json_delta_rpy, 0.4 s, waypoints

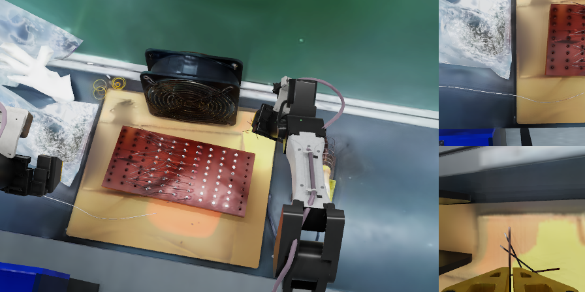R 524 -121 51, 36 44 -83, 0 -88 -47, 1. L 276 276 307, 44 1 -90, -1 -100 -1, 94. Camera 95 -97 1102, 32 6 -95, 17 -99 0

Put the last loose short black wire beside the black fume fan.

{"right": {"position": {"x": -4.5, "y": 5.0, "z": -18.6}, "rotation": {"roll": -1.3, "pitch": 2.3, "yaw": -0.2}, "grip": 0.00}, "left": {"position": {"x": 0.2, "y": -0.1, "z": 0.2}, "rotation": {"roll": -0.1, "pitch": -0.1, "yaw": 0.0}}}
